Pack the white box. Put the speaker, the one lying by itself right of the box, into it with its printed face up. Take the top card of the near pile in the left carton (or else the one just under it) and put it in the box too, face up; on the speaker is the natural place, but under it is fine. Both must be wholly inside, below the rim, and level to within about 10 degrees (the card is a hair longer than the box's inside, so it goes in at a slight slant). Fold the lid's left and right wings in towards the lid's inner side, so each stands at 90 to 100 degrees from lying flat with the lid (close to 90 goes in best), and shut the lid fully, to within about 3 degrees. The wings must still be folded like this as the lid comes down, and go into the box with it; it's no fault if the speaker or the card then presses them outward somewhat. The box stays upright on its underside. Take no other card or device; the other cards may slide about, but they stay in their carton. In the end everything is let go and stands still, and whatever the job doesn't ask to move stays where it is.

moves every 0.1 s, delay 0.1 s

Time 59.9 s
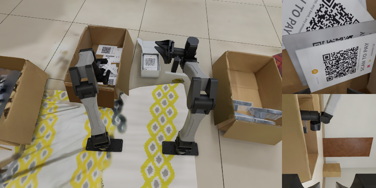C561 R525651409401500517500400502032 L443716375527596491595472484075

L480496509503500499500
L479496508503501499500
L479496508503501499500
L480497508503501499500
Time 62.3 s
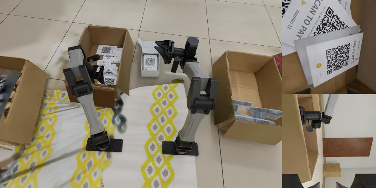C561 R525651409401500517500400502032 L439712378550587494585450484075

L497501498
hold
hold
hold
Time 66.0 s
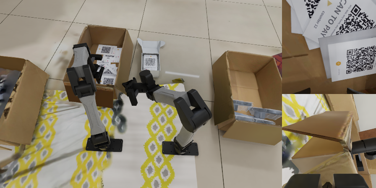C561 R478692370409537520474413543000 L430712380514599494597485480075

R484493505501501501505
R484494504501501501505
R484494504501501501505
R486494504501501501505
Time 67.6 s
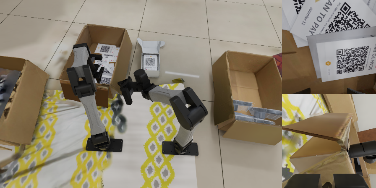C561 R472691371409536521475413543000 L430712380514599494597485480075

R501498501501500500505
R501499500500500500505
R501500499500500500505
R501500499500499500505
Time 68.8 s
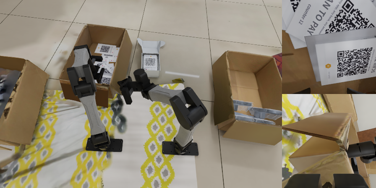C561 R472691371409536521475413542000 L431716379514599493597485482075

R499500498500499500505 L508501501
R500499498500500500505 L507500501501498501500
R500499499500500500505 L506500501
R500500499500500500505 L506500501
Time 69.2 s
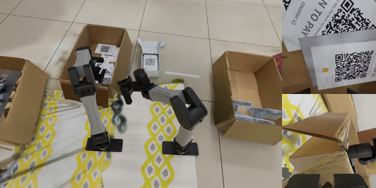C561 R472691371409536521475413542000 L432718379513599493597485483075

R501500499500500500505 L506500501
R501500499500500500505 L506501500
R500500499500500500505 L506501500
R500500499500500500505 L506501500
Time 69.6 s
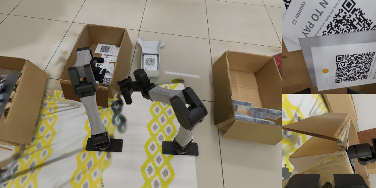C561 R472691371409536521475413542000 L432718379512599494598487483075

R501500499500500500505 L506501500
R501500500500500500505 L505501500
R501500500500500500505 L505500500
R500500499500500500505 L505500500
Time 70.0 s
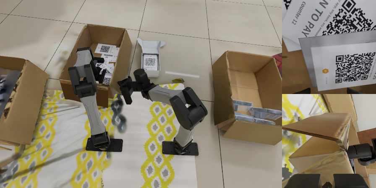C561 R472691371409536521475413542000 L432718379511599494598488483075

R500500499500500500505 L505500500
R501500499500500500505 L505500500
R501500500500500500505 L505500500
R501500499500500500505 L505500500
R500500499500500500505 L504500500
R500500499500500500505 L504500500
R501500500500500500505 L504500500
R501500500500500500505 L504500500
R500500499500500500505 L504500500
R500500499500500500505 L504500500
R500499500500500500505 L504500500
R501499501500500500505 L503500501
R500499501500500500505 L503500501
R500499500500500500505 L502501501
R500499500500500500505 L502501501
R500499500500500500505 L502500501
R500499500500500501505 L502500501
R500499501500500500505 L502500501
R500499500500500500505 L502501501
R499499500500500500505 L502500501
R499499501500500500505
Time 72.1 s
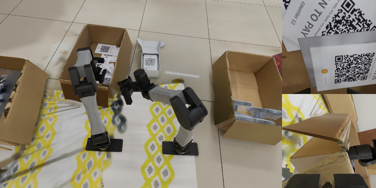C561 R472691371409536520475413542000 L433718379511599494598488483075

R500499501500501500505
R499499501501501500505 L504500501
R499499502501501500505 L506500501
R499499502500501500505 L508500500
R499499502500501500505 L508500499
R498499502501501500505 L507500498
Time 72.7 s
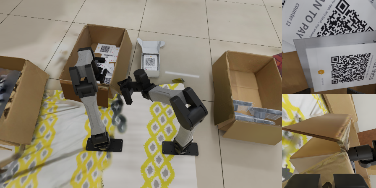C561 R472691371409536520475413542000 L435718379513599494598487483075

R498499503500501500505 L505500498
R498499503500501500505 L504500498
R498499502500501500505 L506500498
R498499502500501500505 L505500498
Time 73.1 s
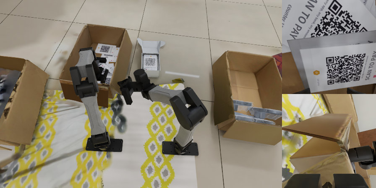C561 R472691371409536520475413542000 L436718379512599494598487483075

R498499503501501500505 L505499498
R498499503501501500505 L505499498
R498499502501501500505 L505500499
R498499502500500501505 L505499499
R498499502500500501505 L505499499
R498499502500500500505 L505500499
R498499502501500500505 L504500499
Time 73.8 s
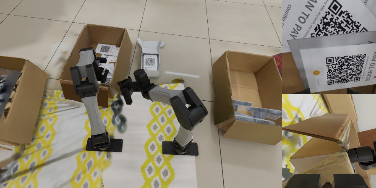C561 R472691371409536520475413543000 L436718379511599495598488483075

R498499502501500500505 L505499499
R498499502501500500505 L505499499
R498499502501500500505 L504499499
R498499502501500500505 L504500499
R498499502501500500505 L504500499
R497499502501500500505 L505498499
R496499502501500500505 L506498499499499498500
R495499502501500500505 L506497499500499497500
R494499502501500500504 L507496499500499496500
R494499502 L507494499500499494500
R495499502 L507493500500499493500
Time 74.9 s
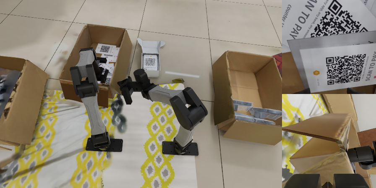C561 R472691371409536521475413543001 L436718379512599495598488483075

R495499502 L507492500500499491500
R494499502 L508491501500499489500
R494499500 L508490503501499487500
R494500499 L508492504501499486500
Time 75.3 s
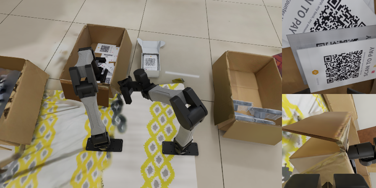C561 R473691372410537523475413543001 L436716378517598494597483483075

R493500498 L507494504501499484500
R493500497501497501500 L507497504501499484500
R493499498501497501500 L506498503500500483500
R493500497500497501500 L506498503500500483500
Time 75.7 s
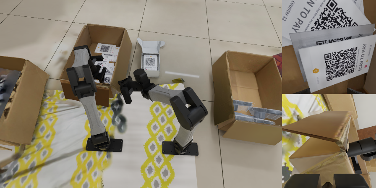C561 R473691372410537523475413543001 L436713378529595494594470485075

R493500498501497501500 L506498504500500483500
R493500498501497501500 L506498504500500483500
R493500497501497501500 L507498504502499483500
R493500497500497501500 L508498504503498483500
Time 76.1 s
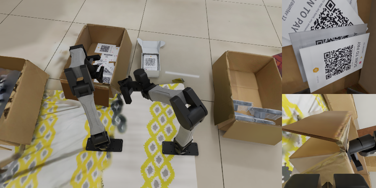C561 R473691372410537523475413543001 L436712379541591495590458485075

R493500497500497501500 L509496503503497483500
R493500498501497501500 L510496503503496483500
R493500498501497501500 L511496503503496483500
R493500497501497501500 L512496503502496483500
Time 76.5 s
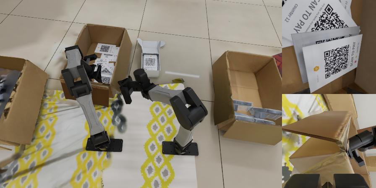C561 R473691372410537523475413543001 L436711379550586500586450486075

R493500497501497501500 L512498501501497486500
R493500497501497501500 L512499501499498489500
R493500497500497501500 L512500500498499492500
R493500497500497501500 L512501500498499493500
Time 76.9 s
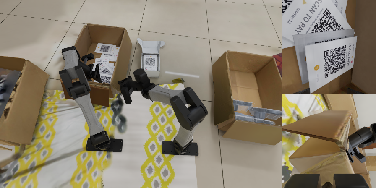C561 R473691372410537524476413544001 L436711380555583504583446486075

R492500497500497501500 L512501499497499493500
R492500497500496501500 L512501499497499493500
R492499497501496501500 L512501499497499493500
R492500497501496501500 L512501499497499493500
R492500497501496501500 L512501499497499493500
R492499497501496501500 L512501499497499493500
R492500497501496501500 L512501499497499493500
R492500497501496501500 L512501499497499493500
R492500496501496501500 L512501499497499493500
R492500496501496501500 L512498500498499493500
R492500496500496501500 L512496500498498492500
R492500497501496501500 L512493500499497492500
R492500497501496501500 L513491501499497492500
R492500497501496501500 L513489501499497492500
R492500496501496501500 L513487501500496492500
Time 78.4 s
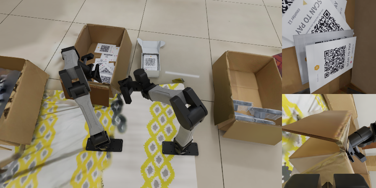C561 R473691372410537524476413544001 L436710380556583504582445486075

R492500496501496501500 L513485502500496491500
R492500496501496501500 L513483502500495491500
R492500497501496501500 L513481502500495491500
R492500496500496501500 L513479502501495491500
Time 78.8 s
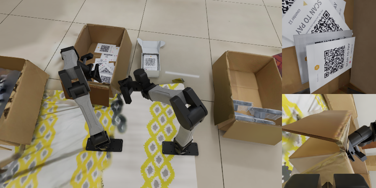C561 R473691373410537524476413544001 L436710380558582505581443487075

R492500496500496501500 L513480502501495492500
R494501495500496501500 L500489504502497500500
R498503496499497500500 L486495499501498506500
R499504496 L480497496500499509500
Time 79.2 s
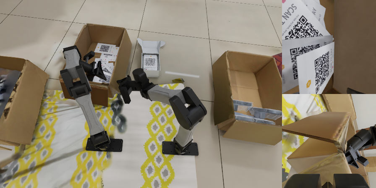C561 R471690373410536523476412542001 L445705382570571508571430491075

R499504496 L478499495500500510500
R500504497 L477500494500500510500
R500504497 L478500495500500510500
R500504497 L480500495500501510500
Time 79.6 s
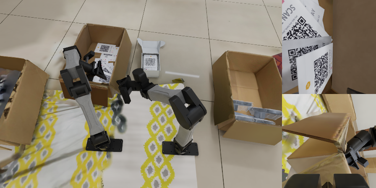C561 R471690372409536522476412541001 L444705381569572508572431491075

R501504497 L482499496500501509500
R501504498 L487499497501501507500
R501504498 L492499499501501505500
R501504498499500500505 L496499500500501503500
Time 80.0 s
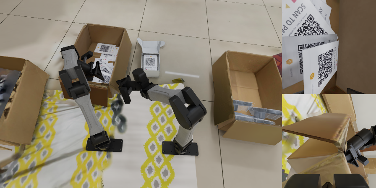C561 R470690372409536522476412541001 L441704380565576508576436491075

R501504499499500500505 L498501501
R501504499
R501504499 L501502500
R501504499 L502502500
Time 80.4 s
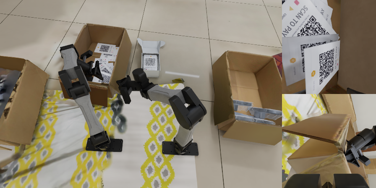C561 R470690372409535521476412541001 L440704381563577508578438490075

R501504499 L502502500
R502504499 L501503500
R502504499 L501502500
R502504499 L501502500
R502504499 L501502500
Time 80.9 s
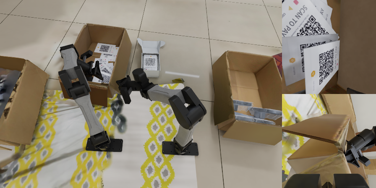C561 R470690372409535521476412541001 L440704381563577508577438490075

R502504499 L501503500
R502504499 L501503500
R514498501 L500498501503498498485
R526492502 L498494502506495496485
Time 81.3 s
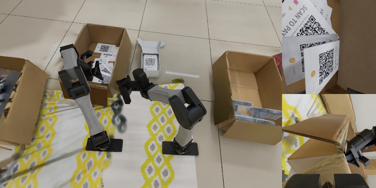C561 R470690372409535520476412541001 L440704381563577508577437490063

R535483505501500500505 L498489501508493495481
R540462517508501504505 L498484499509492494490
R530449520513501507505 L500480499508493496493
R527448521515499508508 L503479500508494495490
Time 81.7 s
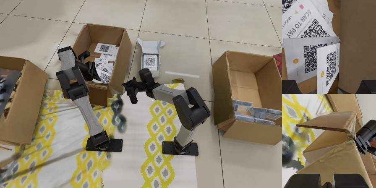C561 R482691373409537518475415547003 L438702382566573519575435489040

R527454523515498507508 L506482500507494494482
R530454528515498507500 L506484499506493493493
R530447531517498508505 L506484499505492493489
R527441533520498509505 L507483499505493493481
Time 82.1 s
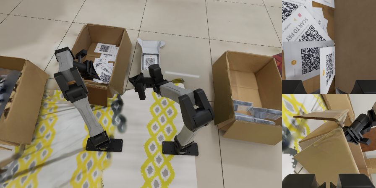C561 R491688378407533518478413544009 L439700382568569525573433488017

R527439534521497509500 L508482498504493493493
R528443533520497508506 L506487498503494495496
R529447533519497508506 L503491497502495496491
R529453532517498507500 L501494497501496497500
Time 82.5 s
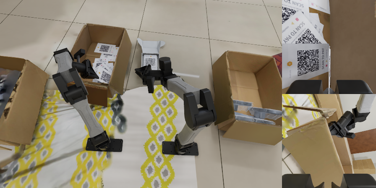C561 R500675387404522519485406532018 L440697383570565531570429489000

R530457532516498506506 L500496497
R530456532516498506506 L500496497
R531455532517498506500 L501496497
R531456531517498506506 L500496497
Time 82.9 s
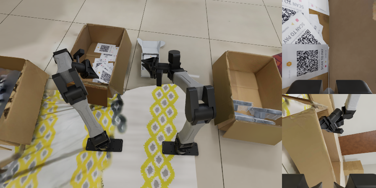C561 R509668395403514519491403524023 L440697383570564532570429489000

R531456530516498506506 L500496497
R532456529516498506500 L501496497
R532456529515499506500 L497485503503495498500
R533458528513499506500 L494475509506492495500
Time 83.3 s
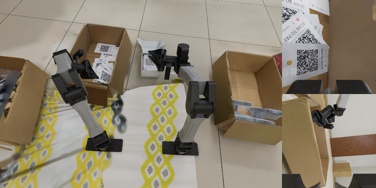C561 R519659404402504517497400508029 L440696382570563533569429491000

R524469519506500504500 L490464514510488493500
R515481510 L489457517512486491500
R507485505 L494465513509490492500
R506482506503502500500 L498464511506491489500
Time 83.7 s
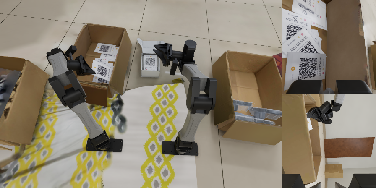C561 R523656408401500515501400507029 L435686387567555550567427491000

R506481507505502500500 L497464514506490487500
R506484506505503500500 L496469513506492489500
R506490505503502500500 L498460512504493485500
R504496503 L501454514503495482500
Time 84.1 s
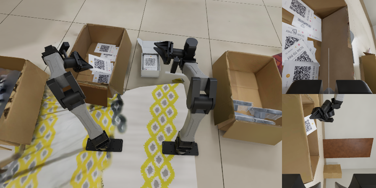C561 R524652409401500516501400503029 L434678390567545558560420493000

R502496503 L501460515503496484500
L503463514499499480500
L504467514495501477500
L510468519496503475500
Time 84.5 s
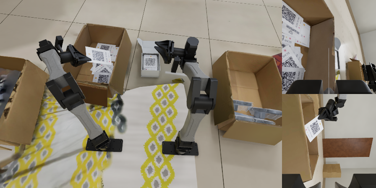C561 R525651409401500516501400503029 L435661394573531561544410493000

L516473521495505474500
L529482519493507475500
L541488518493509479500
L543494514492509482500
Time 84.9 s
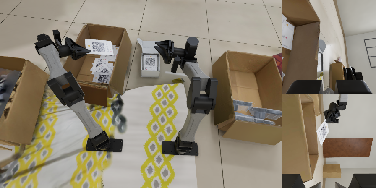C561 R525651409401500516501400503029 L439655400579518559529405490000

L547497507489509483500
L547491503491509486500
L545486500491508488500
L548486500490509488500
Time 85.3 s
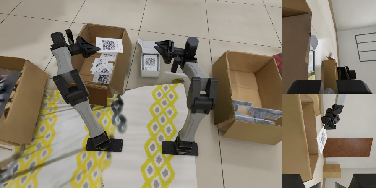C561 R525651409401500516501400503029 L452656403585511551518402491000

L549490501489509488500
L545494500487508489500
L545495500484508488500
L541496501487507489500
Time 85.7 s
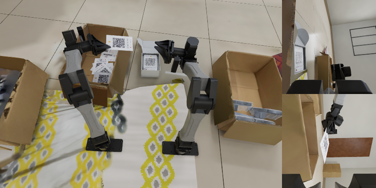C561 R525651409401500516501400503029 L466654405590505544511401489000

L538495501486507490500
L532495499484506491500
L527497501488504493500
L522500502491503495500
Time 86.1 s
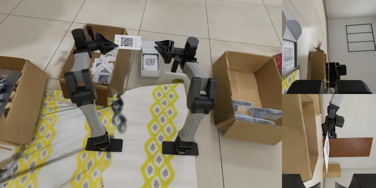C561 R525651409401500516501400503029 L475652405593501538504400493000

L520502503490503495500
L519503504492503496500
L517505505493502497500
L516508506493502497500
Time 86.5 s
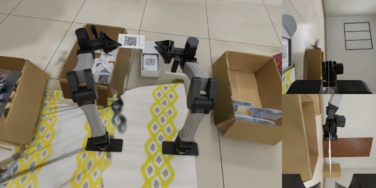C561 R525651409401500516501400503029 L480649404594499535501400497000

L515510506494502497500
L515511507494502497500
L513514507492501497500
L510516508492501498500
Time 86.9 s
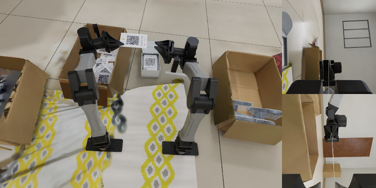C561 R525651409401500516501400503029 L483648404595498533499400496000

L508517508493500498500
L507517509494500499500
L507517509494500499500
L507517509495500499500
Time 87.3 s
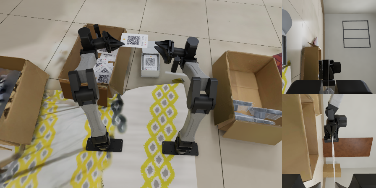C561 R525651409401500516501400503029 L483648404594498533498400499000

L505514508497500499500
L503511506
L500506503
L500502501
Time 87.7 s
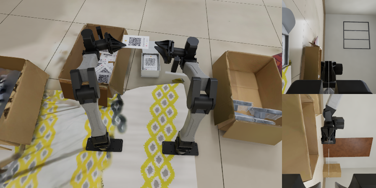C561 R525651409401500516501400503029 L484652406594498533498400501000

hold
hold
hold
hold
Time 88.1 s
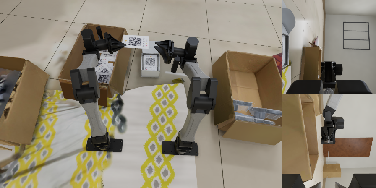C561 R525651409401500516501400503029 L484651406594498533498400501000

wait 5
R492500501
R484499503500498500500
R479499505
R474499505500497500500
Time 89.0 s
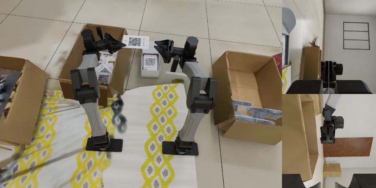C561 R523651411401500516501400503029 L484652406594498533498400502000

R473498504500497500500
R475498505501497500500
R483498503
R491499502
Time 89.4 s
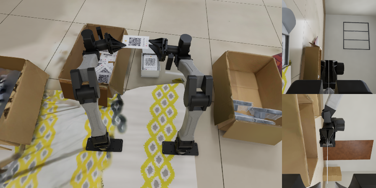C561 R515650412401500512500400502029 L484652406594498533498400502000

R496500501
R498500500
R498500500500500500471
R498500500499500500471
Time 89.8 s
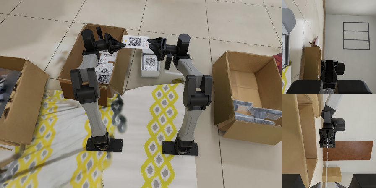C561 R514650413401500512500400502015 L484652406594498533498400502000

R498500500500500500485
R498499499
R498498499
R498498499
R498498499
R498499499
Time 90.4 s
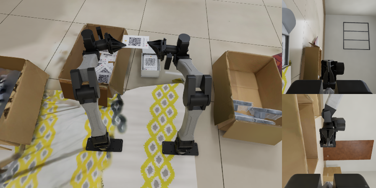C561 R514651413401500513500400503000 L484652406594498533498400502000

R498499499 L500500500500500500529
R498499498 L500500500500500500529
R499499498 L500500500500500500523
R502500500
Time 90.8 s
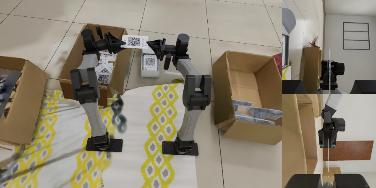C561 R513651412401500512500400502000 L484652406594498533498400502032

R504499500
R504500500
R503500500
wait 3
R512501498499502500500 L489500496
R524501497499504500500 L479500492
R524505496499511500500 L470499488
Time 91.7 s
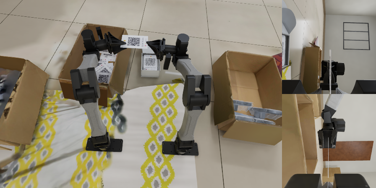C561 R515651413401500513500400503000 L484653406595498533497400502030

R519505492499517499500 L463497486
R509499491500522499500 L470494488
R506494493503525499500 L483493490
R503496495503526499500 L493492492
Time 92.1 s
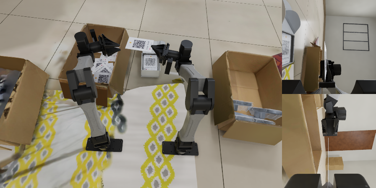C561 R520655410405501531500400504000 L475654404594498534497400503030

R503502497500527499500 L497492493
R506506498499528499500 L496491494
R509505499500528499500 L496491495
R510504499500529499500 L498491495
